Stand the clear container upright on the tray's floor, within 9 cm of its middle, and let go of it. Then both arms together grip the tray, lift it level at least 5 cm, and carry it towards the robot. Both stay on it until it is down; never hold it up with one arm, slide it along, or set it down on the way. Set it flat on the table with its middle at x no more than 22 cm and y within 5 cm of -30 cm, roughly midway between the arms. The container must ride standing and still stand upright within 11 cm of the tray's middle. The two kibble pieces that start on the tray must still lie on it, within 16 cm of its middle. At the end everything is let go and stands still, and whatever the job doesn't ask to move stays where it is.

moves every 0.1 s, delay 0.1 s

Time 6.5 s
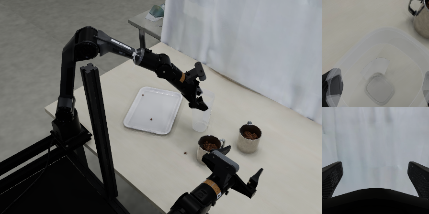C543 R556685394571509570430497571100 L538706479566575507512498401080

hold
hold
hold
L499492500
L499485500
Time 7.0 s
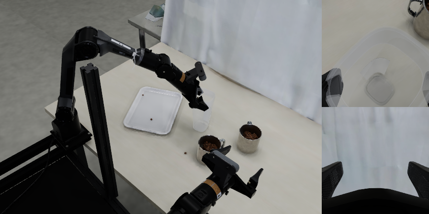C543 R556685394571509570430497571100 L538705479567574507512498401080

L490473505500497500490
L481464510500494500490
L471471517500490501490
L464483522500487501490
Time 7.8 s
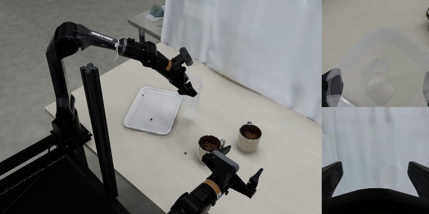C543 R556685394571509570430497571100 L525694487566573517527498404080

L463502522500487502490
L461502524500487502490
L465502522500488501490
L463503523501487502490
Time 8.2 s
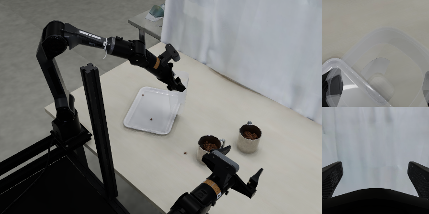C543 R556685394571509570430497571100 L513694493563573526540498408080

L461504523501487502490
L464504521501488502490
L468509520500489502490
L472514517500490502490
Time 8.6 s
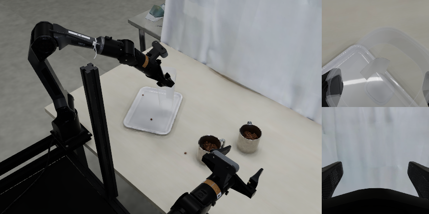C543 R556685394571509570430497571100 L502695500559573534551498414080

L476515515500491502490
L481512512501493500490
L488506509501496499490
L494506506
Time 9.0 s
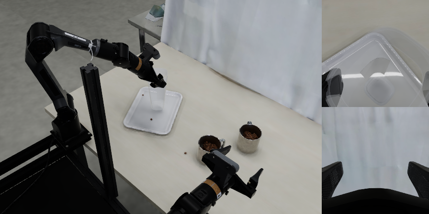C543 R556685394571509570430497571100 L495699504554575539559499419080

L497508503
L498509502
L499510502
L499511502
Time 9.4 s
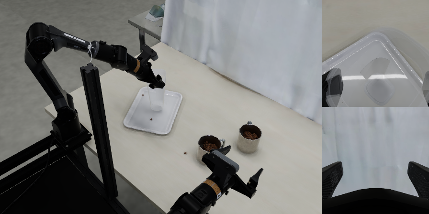C543 R556685394571509570430497571100 L494701504556573539560498420080

L499513502
L498512502
L498509502
L498507502
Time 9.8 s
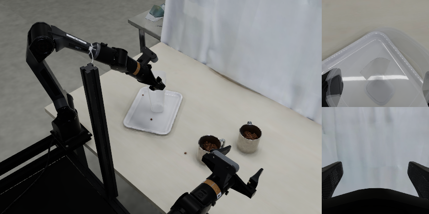C543 R556685394571509570430497571100 L494703504556573540560498420080

L498505502
L498505502
L498505502
L498505502
L498504502
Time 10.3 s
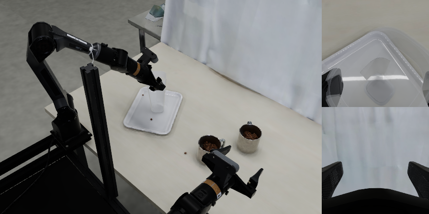C543 R556685394571509570430496571100 L494704504556573540560498420080

L498503502
L498502501
hold
hold
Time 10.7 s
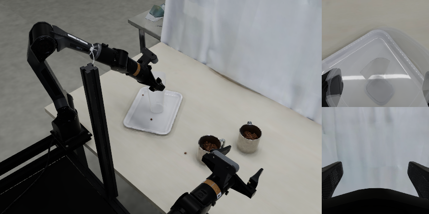C543 R556685394571509570430496571100 L494704505555573540560499420080

hold
L500500500500500501520
L500500500500500501520
L500500500500500501517
hold
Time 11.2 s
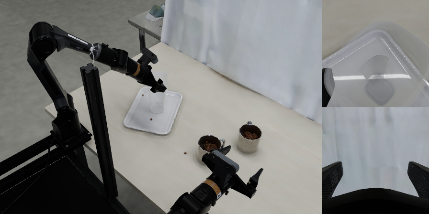C543 R556685394571509570430496571100 L494705505555573540560499420098

hold
hold
hold
R499499504499498503492 L497492499501499500500
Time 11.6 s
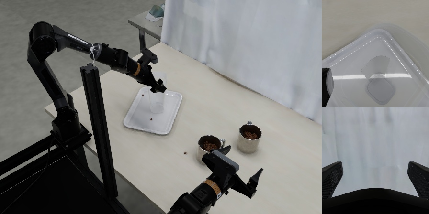C543 R556685394571509570430496571100 L494705505554574540560499420099

R498499509497496505492 L494485498
R496498516495493509489 L489473494
R495497521493491512492 L486463488
R495498520494492511500 L487466487
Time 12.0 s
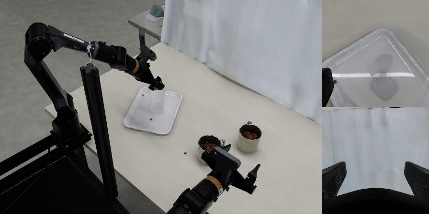C543 R555685397566516573427495568087 L491700505553574542562500421099

R495499524493491512492 L481468491499499500500
R494500528491490513492 L475469495499498502500
R495499523493492511500 L478475496
R495500525492493510492 L474486506497497505500
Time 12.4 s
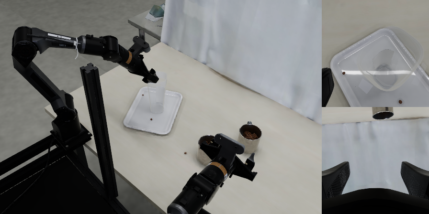C543 R553684405555530578421491560078 L485690502551575541562500422099

R495501528491493511492 L469495516495495507500
R494502528491493511500 L469499519495495507500
R493503531490493509492 L467500518494495506495
R492506534489492509492 L465500518492496506495
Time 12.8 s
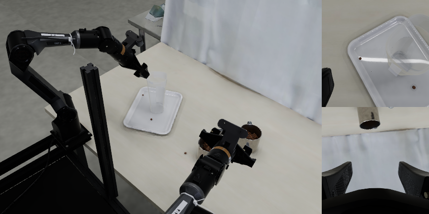C543 R552684412545542579418486555070 L477688506544581540566501425099

R493506533489493508500 L467500516492497505500
R492507534489493507492 L472501513491498502488
R490509537488494508492 L476502512489498500488
R490511538488494508500 L478503511489498499495
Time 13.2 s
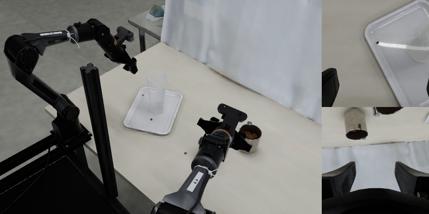C543 R549686425532557576414483549058 L465689512536588532570497429086

R489513537488494507492 L487508509488499499488
R487515537488493506492 L494513508487499498488
R485517538488494506500 L498515508487498497495
R489511525492496505500 L500510505491499498500
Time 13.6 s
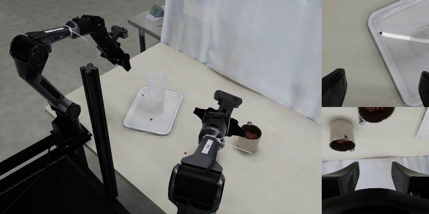C543 R545691438522570568412483545048 L460692516537591520572486432072

R488512525492497504492 L502511504492498498488
R486515528491496504492 L504514505490497499488
R483519533490495505500 L504518506488497498494
R489514523493496503500 L503513504491498499500
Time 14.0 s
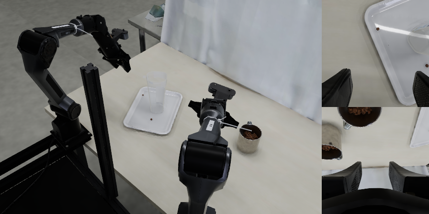C543 R541695447515577562411482543041 L461697518538592511574477436061

R487516522493496503500 L504514502492497499488
R484518525492496504500 L505517502490496499488
R481522530490495504500 L506521503488495499495
R486516521492497503500 L505515502491497500500
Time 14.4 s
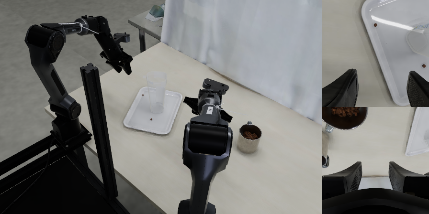C543 R537701456509582556410482540041 L462703519538592502576470442049

R485517519493496503500 L505515502492497500491
R483520522492496504500 L506518501491496500491
R479525527491495505500 L507523500489495501500
R484518518493496503500 L505516501492496501500
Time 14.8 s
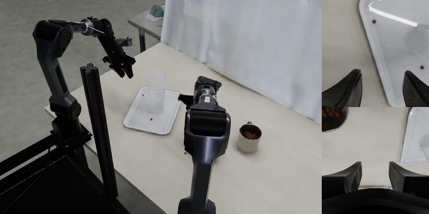C543 R532707464504587550409482538041 L464709520537593493578465448040

R484519517493496503500 L505516500492495501500
R482522520493496503500 L506519499491495502500
R478526524492495504500 L507524498489494502500
R483519516494496503500 L505518498492495502500
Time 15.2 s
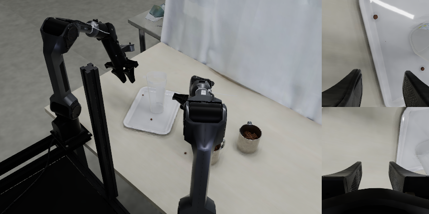C543 R527714471499590543409481536041 L465715519536592485580461455040

R482520515494495504500 L505518497492495502500
R480522517493495504500 L506521497491495503500
R477525520493494505500 L507524495490494503500
R482520513494495504500 L506519496493495503500
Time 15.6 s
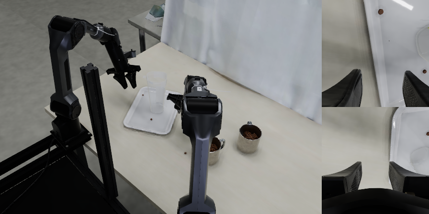C543 R521721478493593537408480533041 L466723518533591476584460463040

R484517510495495504500 L505516496495496503500
R486515510496496504500 L505514497496497502500
R486513509496496504500 L505513497496497502500
R487512507497496503500 L504512497497497502500
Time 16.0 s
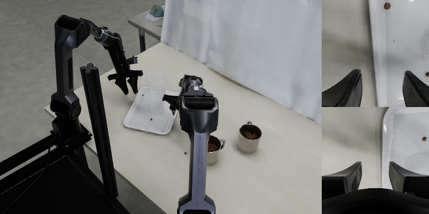C543 R516728482488594532408477531041 L467728516531590470586460469040

R489510505497497502500 L504510498497497502500
R491508504498497502500 L504508499498497502500
R492506504498497502500 L503507499498498501500
R492506504498497502500 L503506498499498501500
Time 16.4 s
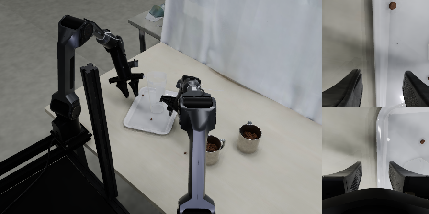C543 R514731485485594530407476529041 L468731515530590467588461472040

R492506503498497502500 L503506498499498501500
R492506503497498502500 L503506499499498501500
R494504501498498501500 L503505499
R495502499 L502503500
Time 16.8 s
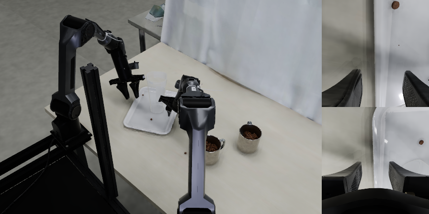C543 R512733486483594528407474528041 L468733515529589465588461474040

R496500499 L502502500
R497500499 L502501501
R497500499 L502501501
R497500499 L502501500
R498500499 L502501500
hold
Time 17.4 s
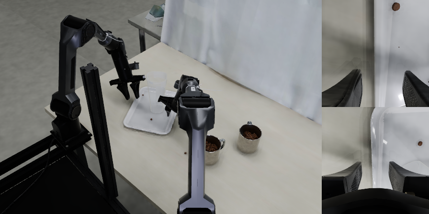C543 R511733486482594528407474527041 L469733515529589466589461475040

hold
hold
hold
R498507501 L502507498
R497512501 L504511498
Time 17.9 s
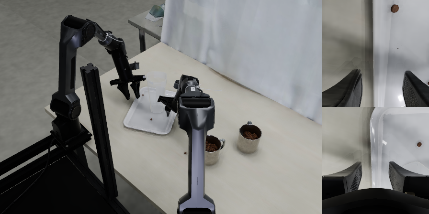C543 R511733486482595527407474527041 L469734515529589466589461475040

R496513501 L504512498
R498511503 L502510498
R499509503 L501509497
R500509502 L500508497
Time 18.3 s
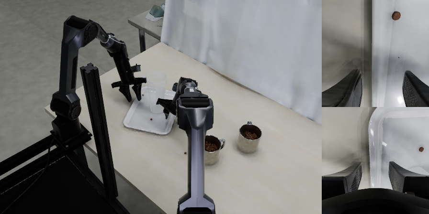C543 R510737486481595526407474527041 L471737515530589467589462476040

R500510502 L500508497
R501510501501501500494 L500507498500501500494
R501509500501501500494 L499507498500501500494
R501508500501500500488 L499507498499501500489
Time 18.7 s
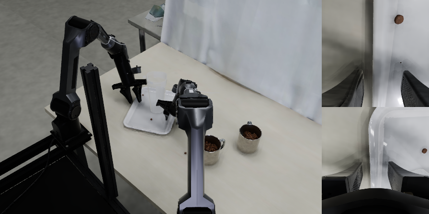C543 R510739487481595527407474527036 L471739515530589467589462476036

R501509499500500500491 L498508498499502500491
R501508499500500500470 L498507497499502501470
R502507499500501500473 L498506498500502501474
R500506499500501500487 L499504497499501500489
